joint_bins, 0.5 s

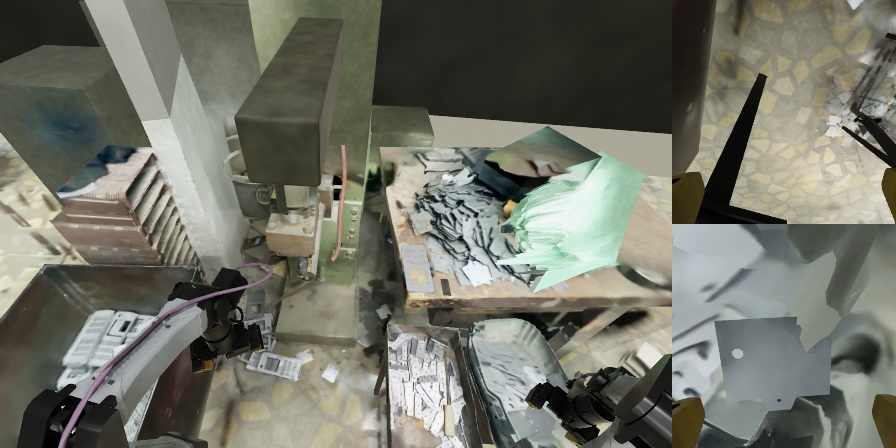R joints -50 109 44 -24 -6 -8, 186 -506 -69, 9 5 -100, -66 -74 -9, 87. L joints -8 78 56 -68 1 -33, 210 278 99, -1 0 -100, 42 -91 0, 94. Camera -50 28 822, 70 5 -72, 8 -100 1

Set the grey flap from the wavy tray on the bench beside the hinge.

128 133 127 133 126 128 236 128 128 128 128 128 128 255
